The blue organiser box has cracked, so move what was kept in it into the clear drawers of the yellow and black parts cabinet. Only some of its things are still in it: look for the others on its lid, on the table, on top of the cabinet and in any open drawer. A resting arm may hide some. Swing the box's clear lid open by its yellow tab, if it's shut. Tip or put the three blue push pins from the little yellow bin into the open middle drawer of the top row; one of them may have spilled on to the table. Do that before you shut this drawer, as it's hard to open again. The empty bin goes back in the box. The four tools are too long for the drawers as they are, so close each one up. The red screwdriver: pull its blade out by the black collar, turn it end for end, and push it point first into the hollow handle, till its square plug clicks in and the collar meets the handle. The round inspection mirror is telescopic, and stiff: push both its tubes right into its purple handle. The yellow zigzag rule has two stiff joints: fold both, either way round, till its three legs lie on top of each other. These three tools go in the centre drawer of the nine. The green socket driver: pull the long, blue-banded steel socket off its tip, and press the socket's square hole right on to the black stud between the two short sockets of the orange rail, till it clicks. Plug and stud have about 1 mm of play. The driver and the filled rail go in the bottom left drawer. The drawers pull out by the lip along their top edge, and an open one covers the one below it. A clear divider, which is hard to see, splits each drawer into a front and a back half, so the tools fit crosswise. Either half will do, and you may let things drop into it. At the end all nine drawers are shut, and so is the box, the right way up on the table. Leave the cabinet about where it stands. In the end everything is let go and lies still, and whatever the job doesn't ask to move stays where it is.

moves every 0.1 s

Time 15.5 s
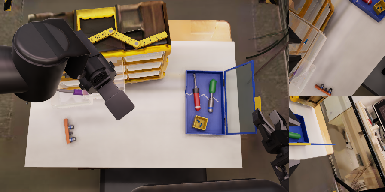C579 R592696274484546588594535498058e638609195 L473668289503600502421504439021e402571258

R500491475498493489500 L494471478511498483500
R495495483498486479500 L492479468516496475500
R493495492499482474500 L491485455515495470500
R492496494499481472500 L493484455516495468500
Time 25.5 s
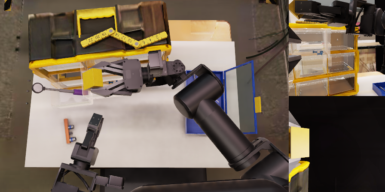C579 R465660290401491488488500599046e570657229 L467683269528514595496599487021e444627147

hold
hold
hold
hold
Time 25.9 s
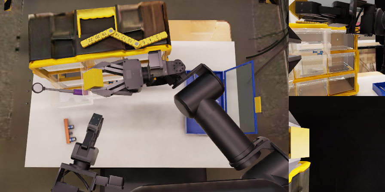C579 R465661290401491487487500599046e571657230 L467683269528514595496599487021e444627147

R500498500501500495490
R500497500501500489490
R503493500503499478490e532490522
R504492499505499470490e535483536
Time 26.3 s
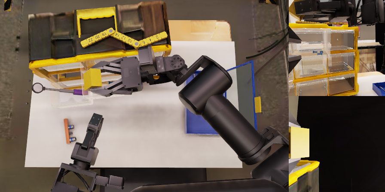C579 R465661291402515488488503599046e578655235 L467683269528514595496599487021e444627147

R511486497511496469490
R515485493513493471490
R526484492517489474490
R534482489520485477490
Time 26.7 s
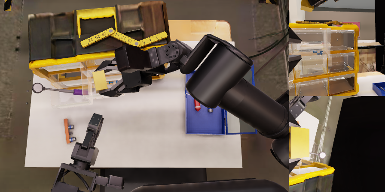C579 R473656287418555484475490596046e588644251 L467683269528514595496599487021e444627147

R540487489522484478490
R541491489523483479490
R542502489521483480490
R542511490520484481490
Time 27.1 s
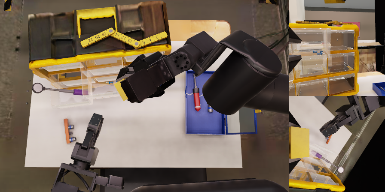C579 R490655283440580489448473581046e600629262 L467683269528514595496599487021e444627147

R542526490520486482490
R542536490519487483490
R542546489517488483490
R542549490517488484490
